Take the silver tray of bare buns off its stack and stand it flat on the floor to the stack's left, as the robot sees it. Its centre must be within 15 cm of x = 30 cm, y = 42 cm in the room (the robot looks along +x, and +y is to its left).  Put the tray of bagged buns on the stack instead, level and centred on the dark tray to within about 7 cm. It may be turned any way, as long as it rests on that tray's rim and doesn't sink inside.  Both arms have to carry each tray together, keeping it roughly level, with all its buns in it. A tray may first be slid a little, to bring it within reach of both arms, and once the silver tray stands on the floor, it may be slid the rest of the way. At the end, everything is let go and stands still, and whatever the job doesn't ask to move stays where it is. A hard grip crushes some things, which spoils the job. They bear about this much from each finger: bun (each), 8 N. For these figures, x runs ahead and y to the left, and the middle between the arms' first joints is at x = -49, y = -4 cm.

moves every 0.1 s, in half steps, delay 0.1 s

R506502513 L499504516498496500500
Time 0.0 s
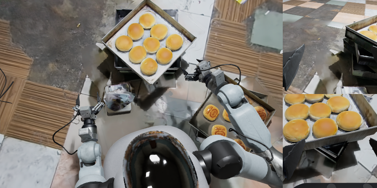C578 R566768348457559568584500554092e641721217 L437765309486526596599498515093e461743148

R511502527498498500500 L497506534496492497500
R519506547496496499495e536460564 L499508555495488495491e483544558
R525508560496496499495e544444580 L500512565493486495491e476550573
R534512566496498497493 L506514573493488495488
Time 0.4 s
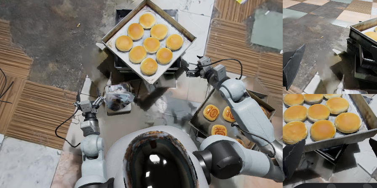C578 R568768356455560566583501555089e645717225 L436767318478530593597497524087e461750158

R532512563494498499495 L506516573493486495492
R530510563494496499493e525446580 L505516570491484494490e496544593
R530510565494496497495e526430587 L507516571491484492493e486538595
R532514563493496495493 L509516571491488492490
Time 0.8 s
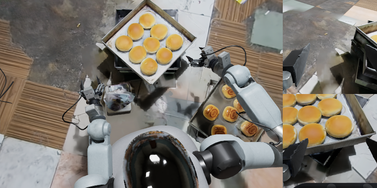C578 R573770368454562563582503558082e649709241 L436770332469537588593494535076e463759176

R530514563493496497495 L511520571489486492493
R530512567492496498492 L511522569489484492489
R530512567492496498494e492474574 L515520570490486490492e504516603
R530514567493496497491e483500568 L513524568488486489489e492508602
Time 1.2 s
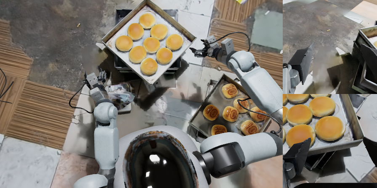C578 R577772380452566557579506561075e649703256 L439774346463545581588490546065e467764197

R530514567491496494494 L511520569487486491493
R521516567489494496490 L521524569488486489490
R517514571488494498493 L520526567488486488493e469490604
R516518572486494497487 L518524567488488489489e457482604
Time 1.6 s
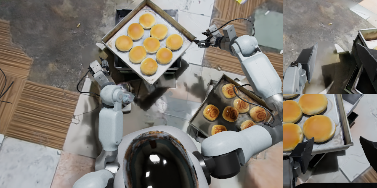C578 R582776392452573549576507565065e642707270 L442778359459555573582487556054e466764218

R513522570483494495490e445510595 L516524566486488489492
R504526562479492492484e437494604 L520526567486486487489
R500528553476488487489 L522524565486486487493e463460605
R498518532485494493492 L511516539491492494495e459470565
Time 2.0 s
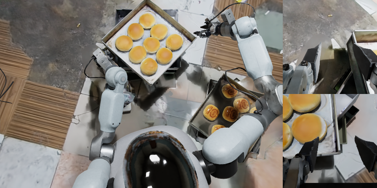C578 R583782403454582533571512569049e632710286 L446782372459566563575484565043e460759237

R492514519489496494489 L506514532493494495493
R493522507485494491491 L510520533491492492494
R478518508485492493493 L515514538494492491495e482464560
R488510508491496496500 L504510523495496495500e472472539
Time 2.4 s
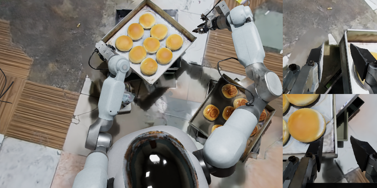C578 R580785405456587524569515571039e623708297 L449785379460571558571483569037e457753248

R495510503493498495492 L501510516494496497494
R493510497493496495492 L503510517494496497494
R485508495493494497494e484484519 L509508516497496495500e484476531
R488508498494496497500e486484518 L504508513496496497500e472474527
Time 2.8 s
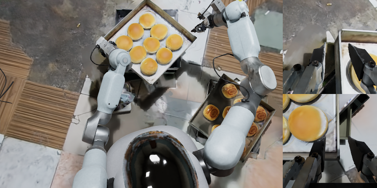C578 R578787405458589518567517572032e618706302 L451787382462574555568482571032e454748255

R494508499495498495500 L500504512496496499500
R493508497495498495500 L502504513496496497500
R491506496494496497500 L506506511e483478523
R492506498 L502506511499498496500e473476521
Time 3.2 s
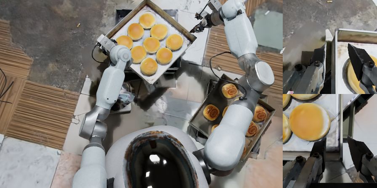C578 R577788405461591514566517573032e615704305 L452788385462576553566482573031e452745259

R496504501 L493502505
L496500501
hold
hold
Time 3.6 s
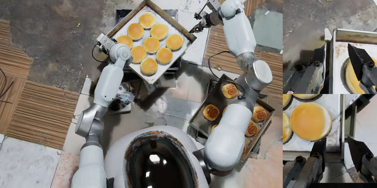C578 R577789405461591514566518573032e613705306 L451788385462576553566482573031e449743261

R498516502 L502516502
R499532504 L501532504
R500546502 L500548502
R504554501 L500556498e487490506
R502554498 L501558496e482488509
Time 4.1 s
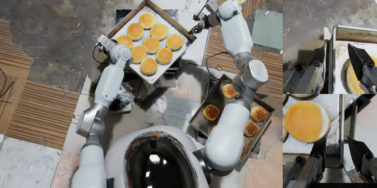C578 R576796406460591514566517573032e610707307 L453796386463577553566481573031e449742261

R502554498 L492550500
R502544498 L494540501
R502536498 L498536498
R504520499498500498469 L500522498500498502469e495492507
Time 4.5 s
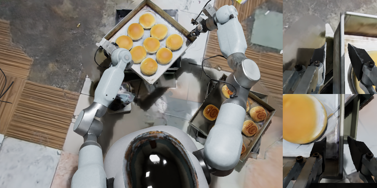C578 R576805406460591514566517573032e605710309 L451804386462576553566482573031e448741262

R502508498498500498469 L501510496498498502469e493492507
R500500500500500500478 L496498501500500502478
R498498502500500502493 L492500498500500500493
R498498502500500502492 L492500498500500500493
